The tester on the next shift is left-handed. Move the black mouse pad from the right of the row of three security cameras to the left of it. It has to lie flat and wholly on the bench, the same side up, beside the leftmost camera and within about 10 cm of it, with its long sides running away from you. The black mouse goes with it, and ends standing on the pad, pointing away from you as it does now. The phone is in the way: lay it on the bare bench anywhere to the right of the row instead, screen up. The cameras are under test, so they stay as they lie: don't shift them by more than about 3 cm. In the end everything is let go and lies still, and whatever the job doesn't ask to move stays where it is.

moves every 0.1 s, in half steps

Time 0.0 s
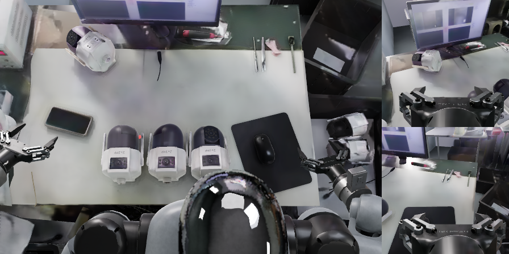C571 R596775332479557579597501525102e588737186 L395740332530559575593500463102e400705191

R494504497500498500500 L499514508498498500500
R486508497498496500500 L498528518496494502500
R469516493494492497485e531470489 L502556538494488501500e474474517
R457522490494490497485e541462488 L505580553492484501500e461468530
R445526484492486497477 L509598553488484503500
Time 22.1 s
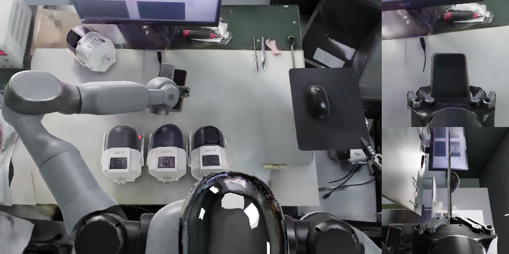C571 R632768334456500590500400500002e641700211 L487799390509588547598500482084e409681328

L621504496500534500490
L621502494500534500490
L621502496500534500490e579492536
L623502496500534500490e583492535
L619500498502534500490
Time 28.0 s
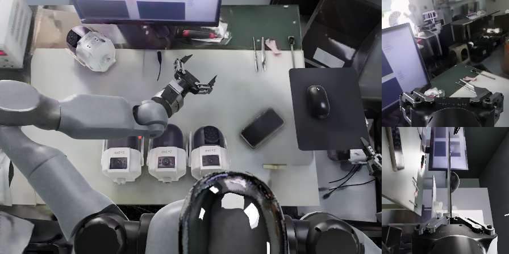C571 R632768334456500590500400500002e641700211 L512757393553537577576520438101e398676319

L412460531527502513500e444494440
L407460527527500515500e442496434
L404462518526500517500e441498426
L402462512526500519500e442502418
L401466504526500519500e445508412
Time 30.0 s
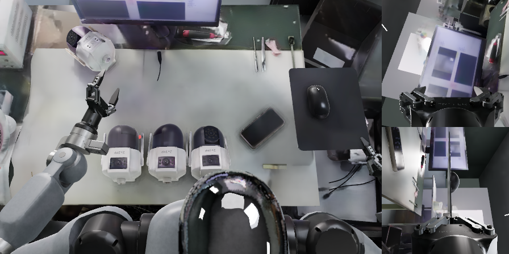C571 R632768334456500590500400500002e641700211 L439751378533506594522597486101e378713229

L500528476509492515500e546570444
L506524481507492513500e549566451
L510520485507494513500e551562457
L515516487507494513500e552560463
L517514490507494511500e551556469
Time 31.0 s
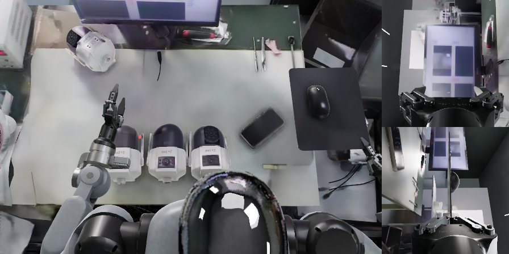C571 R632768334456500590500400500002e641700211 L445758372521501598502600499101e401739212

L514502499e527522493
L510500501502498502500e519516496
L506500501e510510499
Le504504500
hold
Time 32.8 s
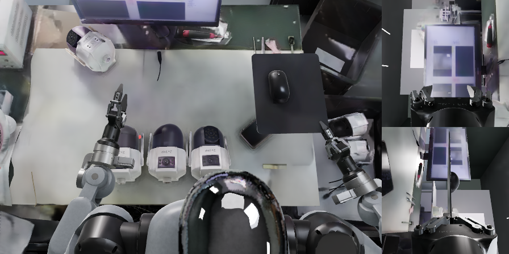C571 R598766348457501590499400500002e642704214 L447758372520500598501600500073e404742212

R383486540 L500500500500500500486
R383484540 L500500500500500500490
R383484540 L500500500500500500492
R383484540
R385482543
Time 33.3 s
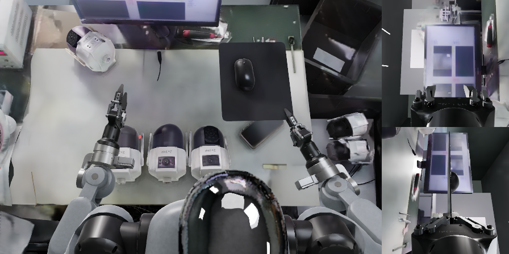C571 R571765358457501590499400501002e641718222 L447758372520500598501600500061e404742212

R387480543
R387480543 L500500500500500500495
R385482543502498502499 L500500500500500500495
R385480543 L500500500500500500495
R389480543
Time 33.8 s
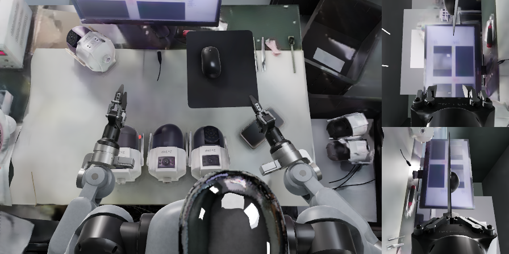C571 R546763367456502590499400501002e631740229 L447758372520500598501600500056e404742212

R387480543
R387484543
R389486543 L500500500500500500495
R389488543 L500500500500500500495
R386488535 L500500500500500500495
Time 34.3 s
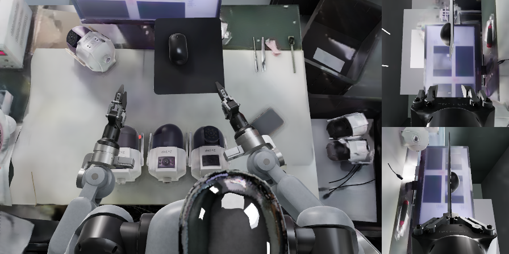C571 R519760378456501590499400500002e612761242 L447758372520500598501600500052e404742212

R383490526500498500499
R395494509
R408494497
R419498484 L500500500500500500495
R422498478 L500500500500500500495
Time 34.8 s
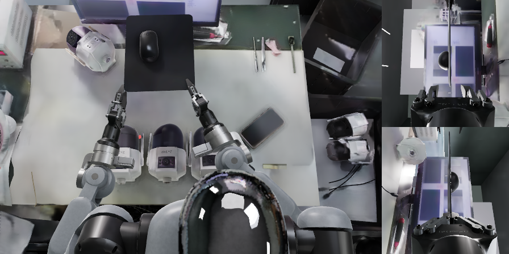C571 R493759379456501590499400500002e593771251 L447758372520500598501600500047e404742212

R430500475 L500500500500500500495
R436500473
R458500480
R471502487
R486502495 L500500500500500500460
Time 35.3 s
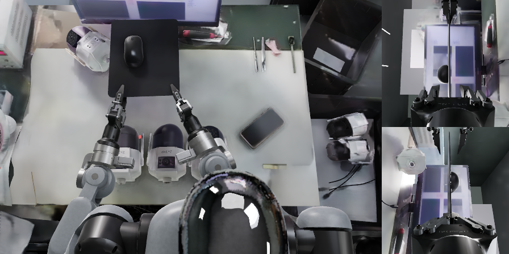C571 R483758375455501590499400500002e586773251 L447758372520500598501600500039e404742212

R492502497 L500500500500500500460
L500500500500500500467
L500500500500500500486
hold
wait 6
R500500500500498500539
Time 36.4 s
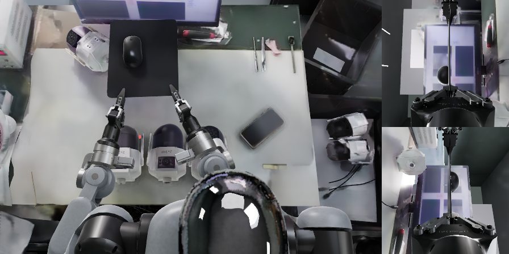C571 R482758374455501589499400500005e585773251 L447758372520500598501600500003e404742212

R500500500500498500539
R500500500500500500532
R502500500500500500513
hold
hold
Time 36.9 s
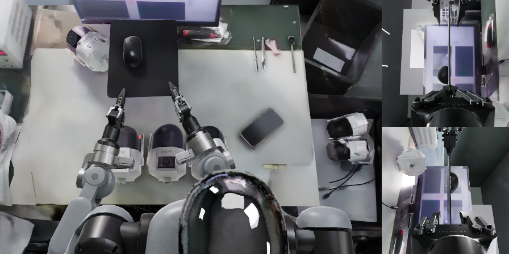C571 R482758374455500589499400500040e585773251 L447758372520500598501600500003e404742212

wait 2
R515500493 L492500495
R531498489 L487502493
R554500479500500500507 L468504483
R569498473500500500507 L452506473
R578498468500502500510 L431510463
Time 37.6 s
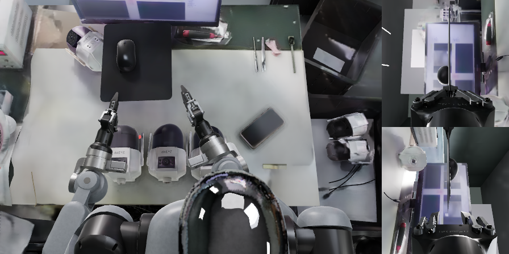C571 R493758370455500589499400500047e595769244 L440759368520500598501600500003e403737207

R578496468500502500506 L420514458
R576498468500500500509 L410514453
R575498469500500500506e556460441 L409514450500498502498
R569498473500500500508e550460447 L406516452
R563500474500500500505 L406516452
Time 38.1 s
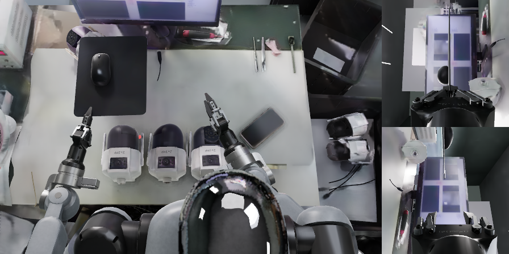C571 R511757363455499589500400500058e609761232 L419761356520499598501600501003e402724198

R544500482 L405516450
R527502489 L405516450498496502498
R511500493 L405518450
R504500496 L405516450
L403514450
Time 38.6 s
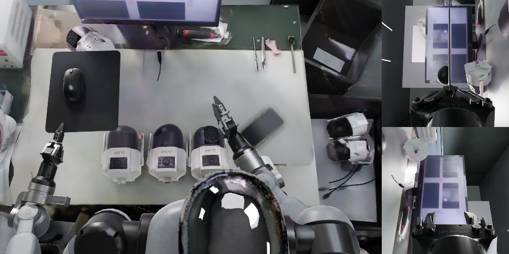C571 R516757361455499589500400499059e614756229 L397764344520499598500600501003e402716193

L403516450
L405516450
L405516450500496502498
L409526446
L415536445e470480519
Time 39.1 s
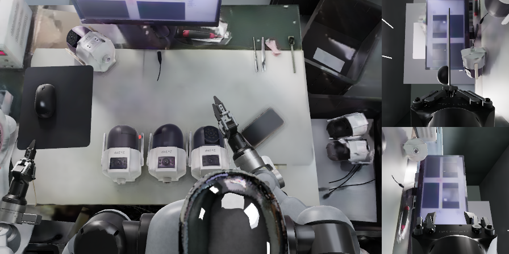C571 R516757361455500589500400499059e614756229 L376768331518498598500600502003e400713194

L431552447496498502498e465480525
L449564449492498501498
L473576451492498499498
L484574458
L493576465496498500498e481516526
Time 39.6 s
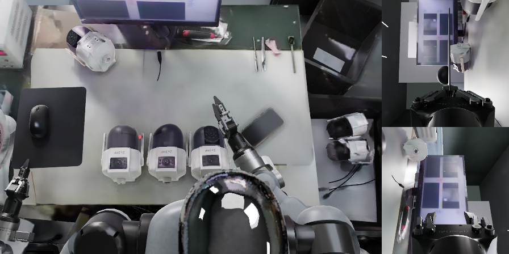C571 R516757361455500589500400499059e614756229 L368784319518502598500600498003e396715198

L491580467494498499498e479514530
L496576476490500501498
L498568484488500501498
L497560492488500499498
L498556498488500499498
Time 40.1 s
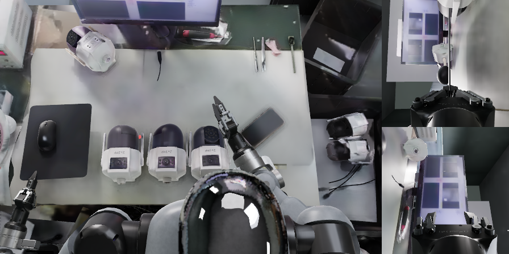C571 R516757361455500589500400499059e614756229 L368802314518511598501599489003e394719203

L498550500488500501498e484502522
L500544502490500501498e482498522
L500530502492500499498
L498520500
L496510504494500501514
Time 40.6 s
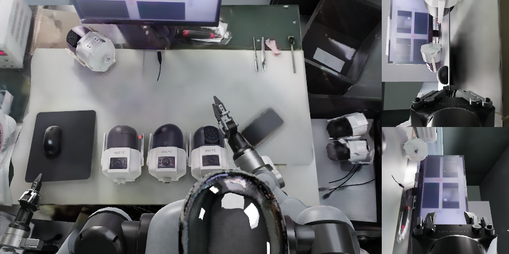C571 R516757361455500589500400499059e614756229 L368810314518518597501598482003e391719206

L498508504489500505506
L500508504483500506514e476454504
L502510504479502506509e473444507
L508514505475504508520
L504512504475502508515
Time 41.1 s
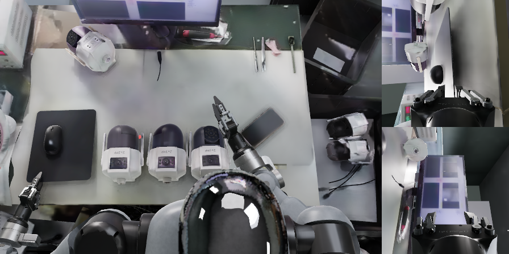C571 R516757361455500589500400499059e614756229 L368814314516535592495594465024e387709207

L506510505477502508522
L504508502477502508515
L503504490488502503509
L500500478
L493504465
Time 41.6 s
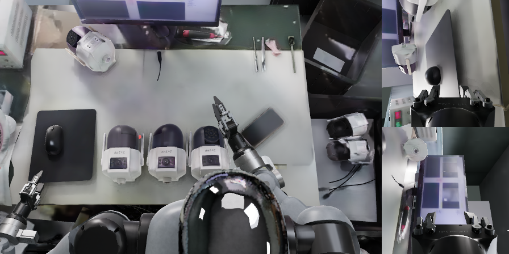C571 R516757361455500589500400499059e614756229 L368815313516546588492589455041e385702207

L490506461
L492504463
L492502463
L490480459
L488458457
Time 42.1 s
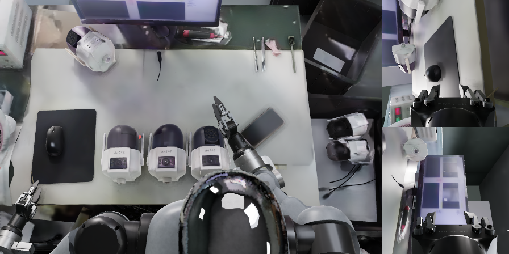C571 R516757361455500589500400499059e614756229 L367814305516546587492589455041e386699205

L492442461
L495436465
L496452476e526466466
L498468484e528486467
L499486494
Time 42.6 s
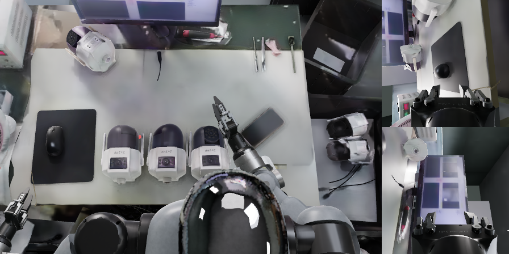C571 R516757361455500589500400499059e614756229 L365801297516546587492589455041e391689197

L498494500
hold
hold
L500504498
L500504498
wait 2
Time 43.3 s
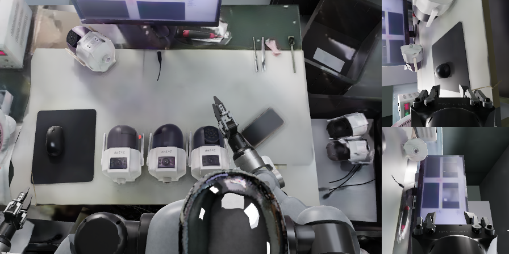C571 R516757361455500589500400499059e614756229 L365800297516546587492589455041e391688197

hold
hold
hold
hold
hold
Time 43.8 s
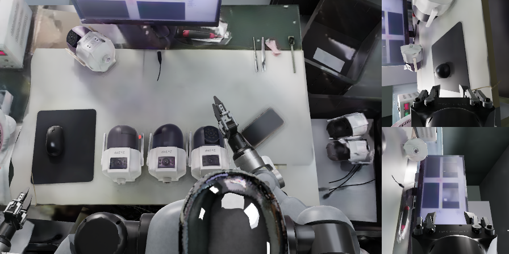C571 R516757361455500589500400499059e614756229 L365801297516546587492589454041e391688197

hold
hold
hold
hold
hold
